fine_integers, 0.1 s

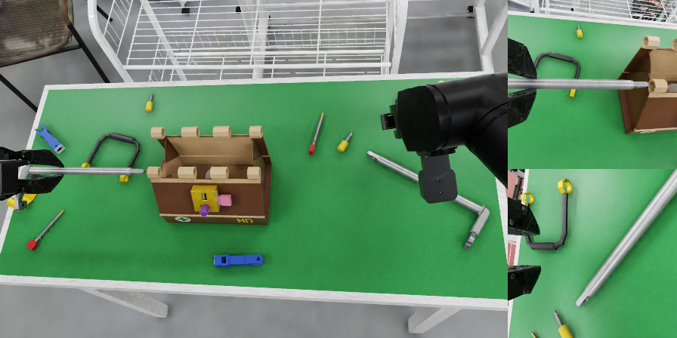R 623 -304 109, 49 5 -87, -19 98 -5, 34. L 463 318 192, 43 -27 -86, -90 -1 -44, 14. Camera 157 -198 915, 40 19 -90, 10 -98 -16
62273,-30352,10899,-2697,26145,36,3416,46330,31819,19193,-20071,21136,-7694,1393

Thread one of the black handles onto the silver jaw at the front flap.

62954,-30748,10899,-2243,26097,-94,3300,46304,31821,19166,-20072,21152,-7675,0
